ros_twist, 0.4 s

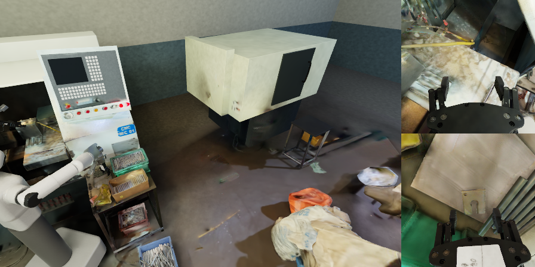R 545 -192 56, -1 1 -100, 15 99 1, 53. L 461 329 539, 78 -22 -58, -27 -96 0, 70. Camera -393 -1307 1383, 77 21 -60, 26 -97 0

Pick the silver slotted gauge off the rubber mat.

right_twist: {linear: {x: 0.000, y: 0.002, z: -0.017}, angular: {x: 0.00, y: -0.03, z: 0.07}}
right_gripper: {position: 0.052}
left_twist: {linear: {x: 0.000, y: 0.000, z: 0.000}, angular: {x: 0.00, y: 0.00, z: 0.00}}
left_gripper: {position: 0.070}
